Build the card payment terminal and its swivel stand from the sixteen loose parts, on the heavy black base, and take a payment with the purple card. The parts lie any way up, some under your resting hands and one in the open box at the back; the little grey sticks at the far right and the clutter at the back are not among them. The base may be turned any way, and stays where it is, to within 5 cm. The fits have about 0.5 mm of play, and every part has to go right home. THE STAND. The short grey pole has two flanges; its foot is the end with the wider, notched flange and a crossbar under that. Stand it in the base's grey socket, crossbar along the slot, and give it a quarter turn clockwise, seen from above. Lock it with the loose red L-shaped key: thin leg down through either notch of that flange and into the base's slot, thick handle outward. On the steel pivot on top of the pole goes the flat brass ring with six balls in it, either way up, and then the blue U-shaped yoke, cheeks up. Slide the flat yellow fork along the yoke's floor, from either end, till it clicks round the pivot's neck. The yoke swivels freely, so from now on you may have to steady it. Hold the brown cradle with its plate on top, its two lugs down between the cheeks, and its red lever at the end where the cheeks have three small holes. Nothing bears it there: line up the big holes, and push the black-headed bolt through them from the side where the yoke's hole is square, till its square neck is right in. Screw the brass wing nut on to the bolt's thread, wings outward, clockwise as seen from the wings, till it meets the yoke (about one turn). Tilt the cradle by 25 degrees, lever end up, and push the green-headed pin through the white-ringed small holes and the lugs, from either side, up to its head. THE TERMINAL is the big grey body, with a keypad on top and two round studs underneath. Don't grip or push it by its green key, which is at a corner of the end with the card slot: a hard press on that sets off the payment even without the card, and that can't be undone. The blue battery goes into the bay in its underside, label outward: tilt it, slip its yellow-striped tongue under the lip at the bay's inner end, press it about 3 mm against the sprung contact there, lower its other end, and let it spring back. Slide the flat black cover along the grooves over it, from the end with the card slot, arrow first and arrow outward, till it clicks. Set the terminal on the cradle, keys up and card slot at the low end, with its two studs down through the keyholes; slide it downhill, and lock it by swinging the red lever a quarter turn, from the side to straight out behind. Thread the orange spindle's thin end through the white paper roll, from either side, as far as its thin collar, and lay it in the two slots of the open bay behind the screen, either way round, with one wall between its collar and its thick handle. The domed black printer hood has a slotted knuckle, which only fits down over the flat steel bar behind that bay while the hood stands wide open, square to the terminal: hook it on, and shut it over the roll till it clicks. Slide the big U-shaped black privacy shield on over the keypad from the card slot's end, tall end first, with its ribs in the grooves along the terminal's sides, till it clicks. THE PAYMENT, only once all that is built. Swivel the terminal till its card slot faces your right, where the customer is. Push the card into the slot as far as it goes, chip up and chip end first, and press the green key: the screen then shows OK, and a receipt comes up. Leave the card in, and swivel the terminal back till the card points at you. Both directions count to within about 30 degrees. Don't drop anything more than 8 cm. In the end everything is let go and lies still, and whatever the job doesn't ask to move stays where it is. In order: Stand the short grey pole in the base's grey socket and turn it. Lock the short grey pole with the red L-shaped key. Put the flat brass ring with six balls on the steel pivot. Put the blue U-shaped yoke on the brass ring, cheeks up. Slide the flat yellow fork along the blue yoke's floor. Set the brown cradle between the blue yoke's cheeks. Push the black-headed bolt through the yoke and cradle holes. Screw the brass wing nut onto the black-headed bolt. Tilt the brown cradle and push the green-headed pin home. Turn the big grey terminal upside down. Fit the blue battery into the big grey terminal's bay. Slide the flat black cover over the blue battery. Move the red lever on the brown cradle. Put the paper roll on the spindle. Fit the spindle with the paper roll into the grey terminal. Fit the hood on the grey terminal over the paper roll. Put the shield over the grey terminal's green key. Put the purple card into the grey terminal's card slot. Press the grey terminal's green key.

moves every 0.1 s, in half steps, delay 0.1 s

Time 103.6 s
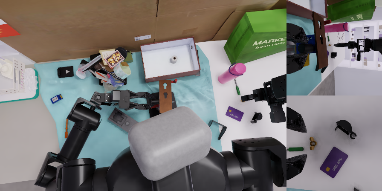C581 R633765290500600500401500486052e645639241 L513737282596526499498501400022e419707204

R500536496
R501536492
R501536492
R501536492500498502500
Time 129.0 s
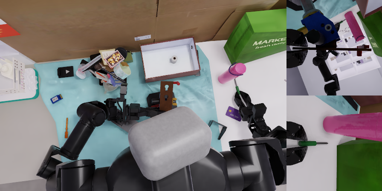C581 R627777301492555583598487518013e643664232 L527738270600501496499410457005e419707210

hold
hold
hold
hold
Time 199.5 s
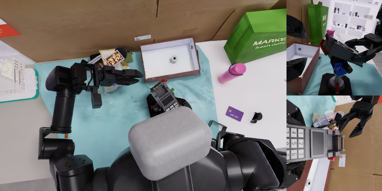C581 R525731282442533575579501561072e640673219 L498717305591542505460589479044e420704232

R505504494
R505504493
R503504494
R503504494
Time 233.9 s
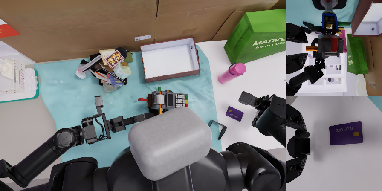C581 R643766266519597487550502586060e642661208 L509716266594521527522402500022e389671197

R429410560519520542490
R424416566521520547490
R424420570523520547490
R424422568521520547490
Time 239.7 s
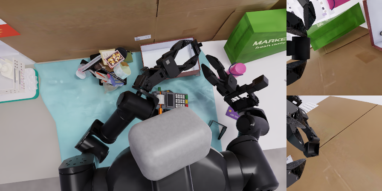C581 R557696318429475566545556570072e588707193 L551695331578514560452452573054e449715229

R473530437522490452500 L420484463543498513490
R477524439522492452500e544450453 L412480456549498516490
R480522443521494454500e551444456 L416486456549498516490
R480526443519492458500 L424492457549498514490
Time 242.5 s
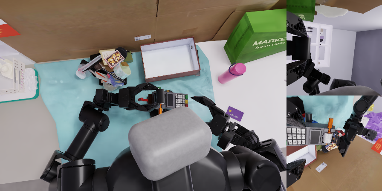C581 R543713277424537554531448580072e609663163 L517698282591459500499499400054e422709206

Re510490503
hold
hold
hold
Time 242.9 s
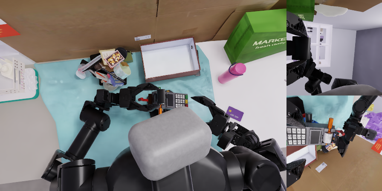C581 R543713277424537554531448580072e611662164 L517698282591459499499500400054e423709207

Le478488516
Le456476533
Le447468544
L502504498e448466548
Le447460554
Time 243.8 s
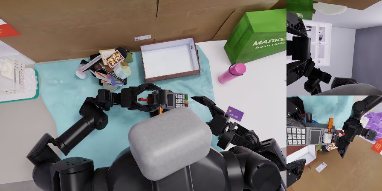C581 R543713277424537554531448580072e611662164 L519697281591458498498501400054e410700221

L489506507e463440580
L489506507e468436589
L489506507e475432598
L489506507
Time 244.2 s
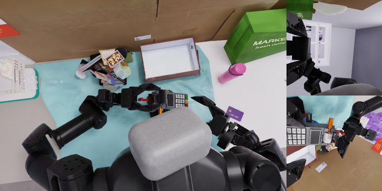C581 R543713277424537554531448580072e611662164 L519697281591458497498501400054e407695230

L485508508e483452560
L483506510498494502490e484458553
L485508508
L485510510
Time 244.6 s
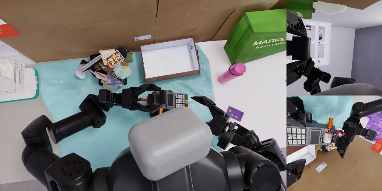C581 R543713277424537554531448580072e611662164 L519697281591458497497501400054e406691237

L482504514498494502490
L482502514498494502490
L487506507
L494506501
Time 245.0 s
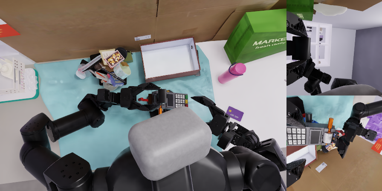C581 R543713277424537554531448580072e611662164 L518698282591459499499501400054e405689238

L496504502
hold
hold
hold
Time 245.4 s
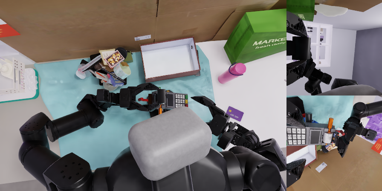C581 R543713277424537554531448580072e611662164 L517698282591459499499500400054e405688239

hold
L496506498500504500490
L492512497500508500490
L496510498500506500490
hold
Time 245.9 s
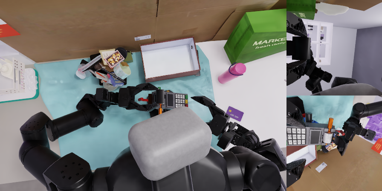C581 R543713277424537554531448580072e611662164 L516700282591459497496500400054e405688239

hold
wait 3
L498502498
L498504500
L496508500
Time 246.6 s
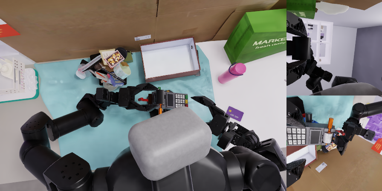C581 R543713277424537554531448580072e611662164 L516700282591459496496500400054e405689240

L498506500
L498506500
L498506498
L496508498
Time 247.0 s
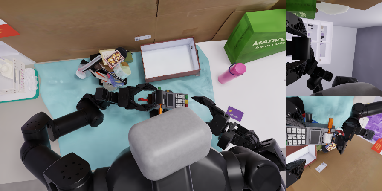C581 R543713277424537554531448580072e611662164 L515701282591459496496500400054e405689239

L496508500
L498508500
L498508500
L498504500
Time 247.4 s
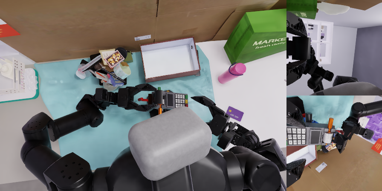C581 R543713277424537554531448580072e611662164 L515702282591459496496500400054e406689239

L498504500
L496506500
L496508500
L498506500
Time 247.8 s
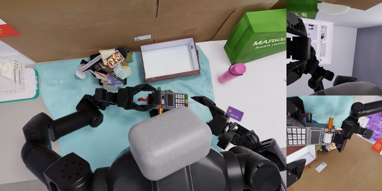C581 R543713277424537554531448580072e611662164 L514703282591459496496500400054e406690239

hold
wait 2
L498502500
L498504500
L498504500
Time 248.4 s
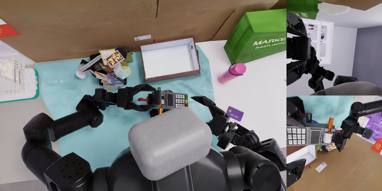C581 R543713277424537554531448580072e611662164 L514704282591459496496500400054e406690239

hold
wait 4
L504504498500500516490
L508506499501500530490
L508508499502502536490
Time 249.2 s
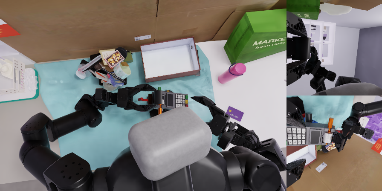C581 R543713277424537554531448580072e611662164 L515704282594465496496500400054e404687239

L508508497502502536490
L508508497502502538490
L506510497499500540490
L506510497500500538490
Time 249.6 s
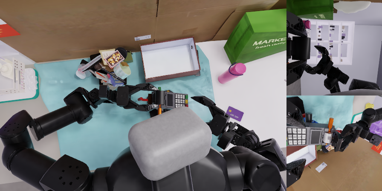C581 R543713277424537554531448580072e611662164 L517705282599490495495499400054e395675238

L506508497502502538490
L506508497502502538490
L506508497504502537490
L502506496503500523490
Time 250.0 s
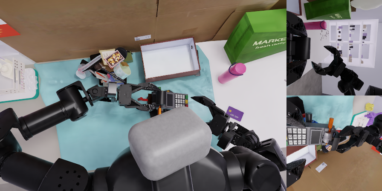C581 R543713277424537554531448580072e611662164 L518707282598517495495498400054e391665238

L502504496504500521490
L502506498503500525490
L504504498503502525490
L504504498501502524490
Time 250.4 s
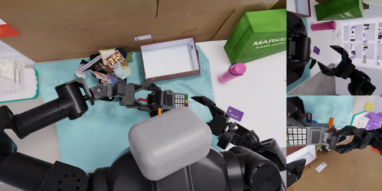C581 R543713277424537554531448580072e611662164 L519709281594533495496499400054e390660239

L504504498501502526490
L504504498503502525490
L504504498503502523490
L504504498503500525490
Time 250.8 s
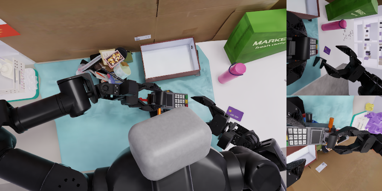C581 R543713277424537554531448580072e611662164 L520711282587549495495498400054e391656244

L504504498503502525490
L504504498503502525490
L504504498503502525490
L502504498503502523490
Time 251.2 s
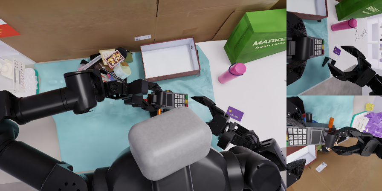C581 R543713277424537554531448580072e611662164 L520712282577564496496498400054e394652251

L502500498503502512490
hold
hold
hold
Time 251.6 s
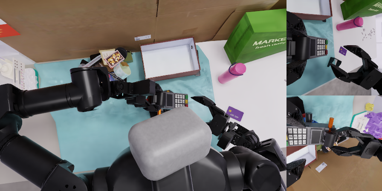C581 R543713277424537554531448580072e611662164 L520713281572569496496498400054e398649258

hold
L502504498500502514490
L500508500501502528490
L502508500502502532490
L502508502503502529490
L502504502502502518490
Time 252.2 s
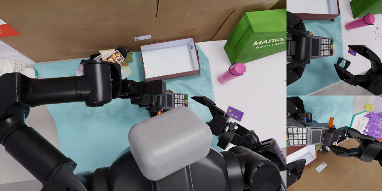C581 R543713277424537554531448580072e611662164 L520715281558581496496498400054e406644266

L502504502502502516490
L498508502502500520490
L500506500501500522490
L500506502500502518490
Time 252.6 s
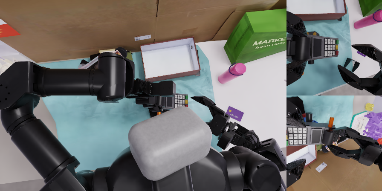C581 R543713277424537554531448580072e611662164 L520716281547588496496498400054e415639274

L496510502500502518490
L492514501500500518490
L492514499500500514490
L490516499500500514490
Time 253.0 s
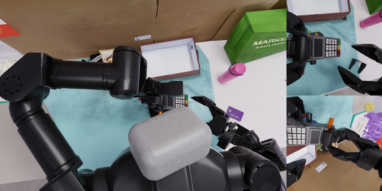C581 R543713277424537554531448580072e611662164 L521716281537593497495498400054e424635278

L500500500500500500490
L500500500500500500490
hold
hold
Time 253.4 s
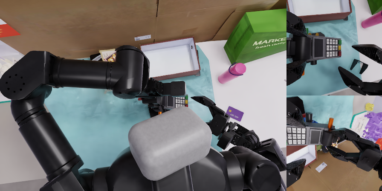C581 R543713277424537554531448580072e611662164 L521716282535593497495499400054e426634279

hold
hold
R515518492496516504520
R532534484491532509520
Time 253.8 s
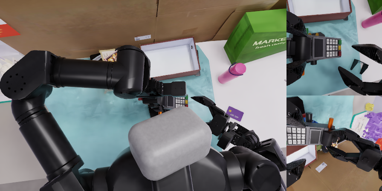C581 R543713277425537555532448579073e609661163 L521716282535594497495499400054e426633279

R543552475484542512516
R545556473483544512506e467444472
R537546476485536510500e497446490
R525540475485526506500
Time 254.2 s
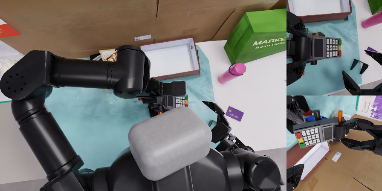C581 R552721274440537571557457570092e600653156 L521716282535594497495499400054e426633279

R527538477487528509500
R535542478487534511500e494474495
R533542478487534509500e512474501
R523538476489526509500
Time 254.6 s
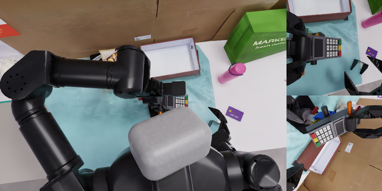C581 R559728270455540580574466558092e598648155 L521716282535594497495499400054e426633279

R525536477489528509500
R533540480487532509500e500492500
R533540480487532511500e515492506
R525538477489528511500
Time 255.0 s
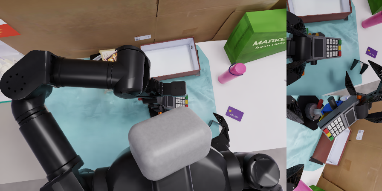C581 R565735267470544585587475543092e598645154 L521716282535594497495499400054e426633279

R527538479489530509500
R528536481489530509500e508504503
R530536481489532509500e521506508
R527540479489530509500
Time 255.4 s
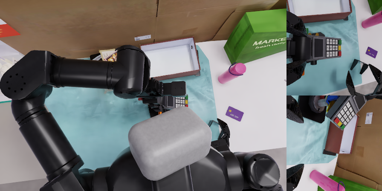C581 R572742263487549586595483524092e597646154 L521716282535594497495499400054e426633279

R524538481489530509500
R526534483491528509500e509514505
R528536483491530509500e521516508
R529542479489532511500
